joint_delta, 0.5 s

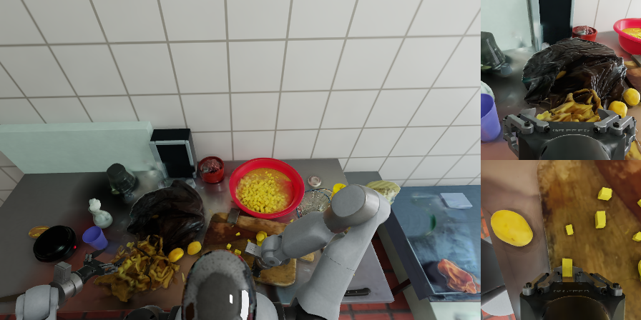R joints -112 -65 57 139 113 -20 12, 253 -88 41, 10 24 -97, 93 -37 0, 17. L joints 142 -54 -112 -121 -53 35 52, 294 468 184, 75 -30 -59, -35 -93 2, 102. Camera -116 -41 1173, 68 -1 -74, -3 -100 -1

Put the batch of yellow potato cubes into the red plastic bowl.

R556507505510521480465497
